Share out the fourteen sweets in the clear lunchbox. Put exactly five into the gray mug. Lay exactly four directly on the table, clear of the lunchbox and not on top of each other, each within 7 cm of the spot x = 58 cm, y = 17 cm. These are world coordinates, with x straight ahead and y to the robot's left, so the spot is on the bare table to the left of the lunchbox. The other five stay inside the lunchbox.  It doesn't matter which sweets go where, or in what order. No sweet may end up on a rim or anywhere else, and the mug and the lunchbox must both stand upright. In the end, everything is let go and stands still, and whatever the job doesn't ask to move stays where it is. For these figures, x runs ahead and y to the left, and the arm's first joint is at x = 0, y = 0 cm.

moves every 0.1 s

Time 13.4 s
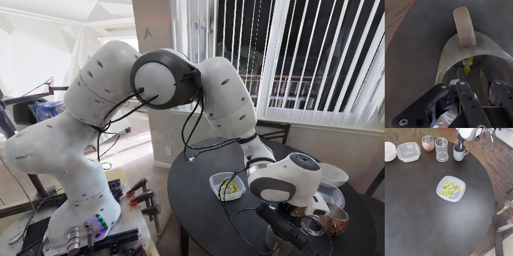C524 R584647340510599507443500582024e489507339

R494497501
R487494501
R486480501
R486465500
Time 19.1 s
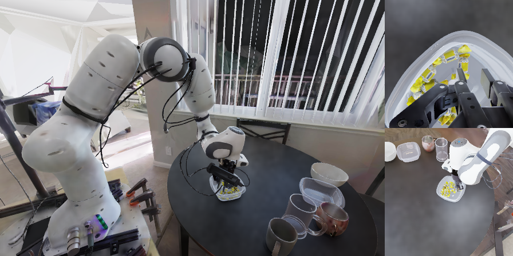C524 R539655402490599506419489558026e480499370

R503513501
R504506501
R503503501
R503502501
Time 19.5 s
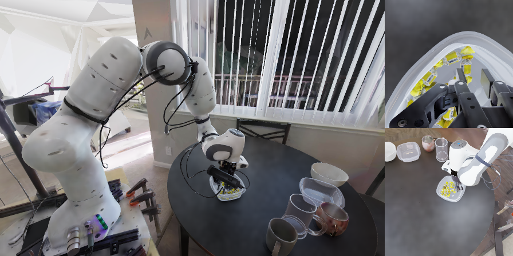C524 R539657402490599506419489558026e481500370

R502502501
R502502501
R501506500
R500510500
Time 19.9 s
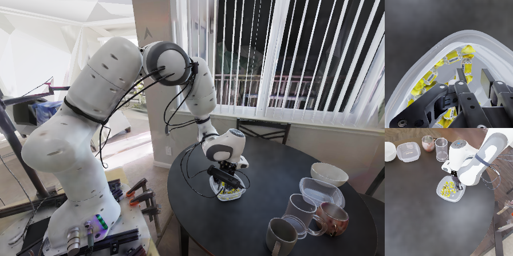C524 R540657402490599506419488558026e481501370

R500514500
R500515500
R500513501
R500511501
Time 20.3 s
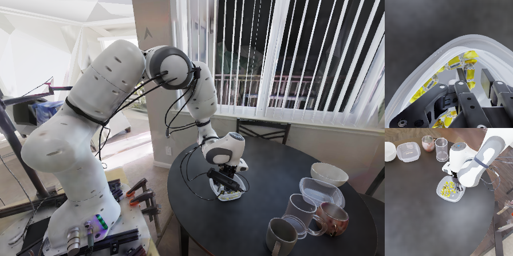C524 R539660401490599506419488558026e483503370

R500507501
R501504501
R501502500500499499474
R501501500500499499474
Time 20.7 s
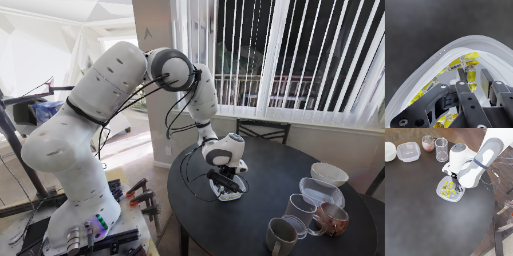C524 R539662402490599506419488558019e483504370

R500501500500500500476
R500501500500500500485
R494497497500500500486
R489492494500500500486
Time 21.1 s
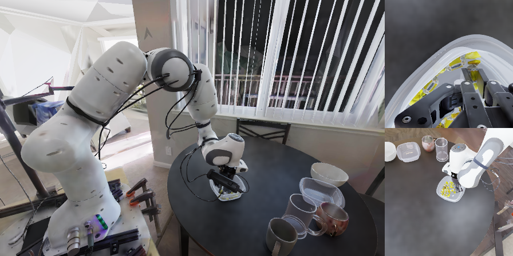C524 R539662402490599507419488557014e483504370

R490479493
R490464492
R493444492498500497490
R494428493496500495490
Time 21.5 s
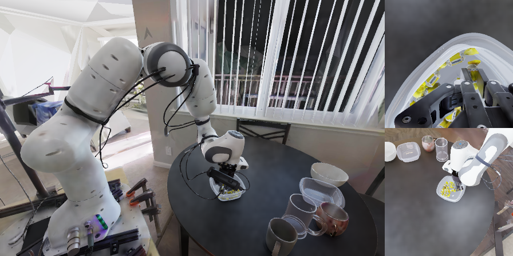C524 R541656401493599507419490557014e480499369

R491418493493500494490
R486415492491500493490
R483436492492501496490
R481459492494501498490
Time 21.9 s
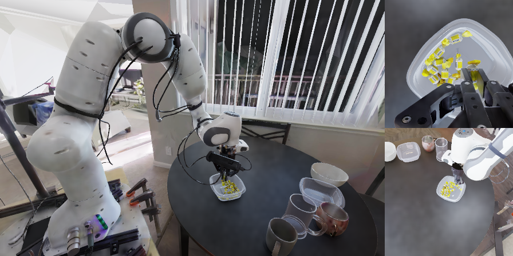C524 R542636402501600503417499556014e469487369

R484481491496502500490
R490495490496502501490
R496501491496502502490
R499502494497502501490
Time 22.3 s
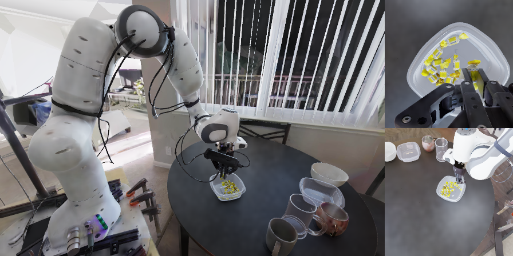C524 R540634401501600502418500557014e466484369

R501503497497501501490
R502502498497501501490
R502501498497501501490
R501500498497501501490
